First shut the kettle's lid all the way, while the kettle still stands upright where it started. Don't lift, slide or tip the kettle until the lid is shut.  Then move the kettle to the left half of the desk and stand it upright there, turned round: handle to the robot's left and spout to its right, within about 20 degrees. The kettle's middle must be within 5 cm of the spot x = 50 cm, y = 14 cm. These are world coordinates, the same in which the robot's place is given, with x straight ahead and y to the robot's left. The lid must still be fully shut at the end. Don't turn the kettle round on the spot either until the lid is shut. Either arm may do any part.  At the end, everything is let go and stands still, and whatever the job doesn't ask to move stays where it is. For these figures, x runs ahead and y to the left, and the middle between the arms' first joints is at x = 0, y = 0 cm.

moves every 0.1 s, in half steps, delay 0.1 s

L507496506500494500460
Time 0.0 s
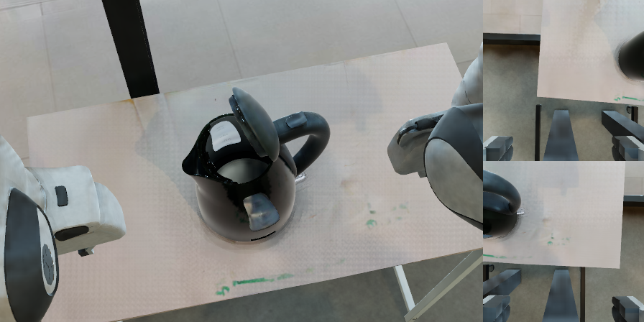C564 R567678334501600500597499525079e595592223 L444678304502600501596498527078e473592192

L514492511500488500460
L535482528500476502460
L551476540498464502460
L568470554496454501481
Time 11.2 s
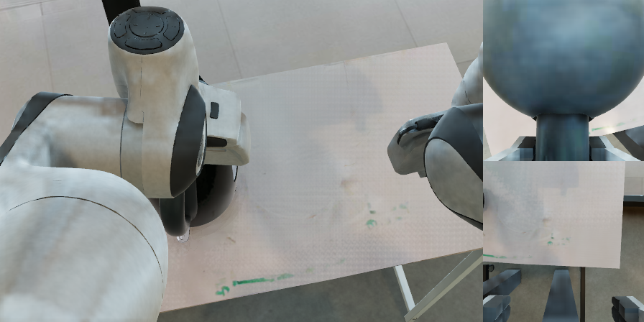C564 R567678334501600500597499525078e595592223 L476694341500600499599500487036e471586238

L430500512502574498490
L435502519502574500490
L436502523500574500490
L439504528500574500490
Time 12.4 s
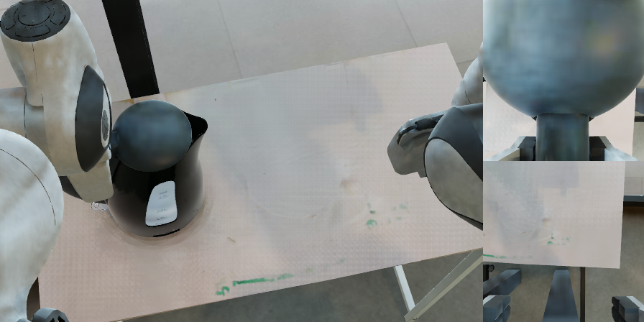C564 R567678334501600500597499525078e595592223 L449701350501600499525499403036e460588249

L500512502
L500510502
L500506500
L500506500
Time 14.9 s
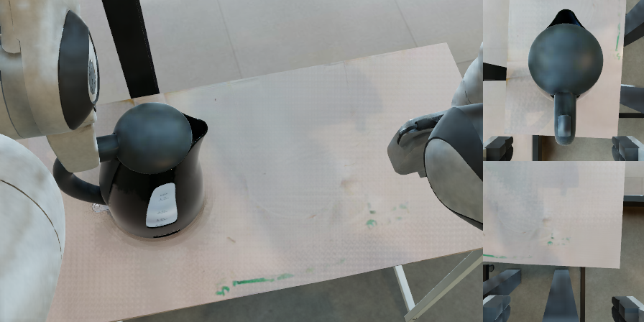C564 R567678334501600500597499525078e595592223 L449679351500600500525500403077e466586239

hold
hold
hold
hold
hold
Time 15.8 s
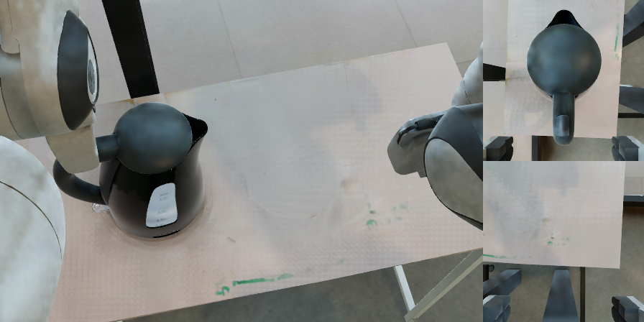C564 R567678334501600500597499525078e595592223 L449679350500600500525500403077e466586239

hold
hold
hold
hold
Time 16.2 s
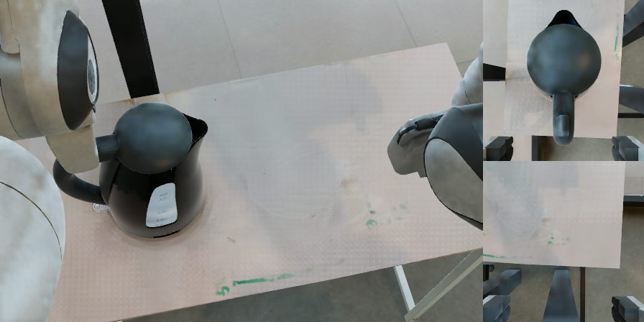C564 R567678334501600500597499525078e595592223 L449679350500600500525500403077e466586239

done
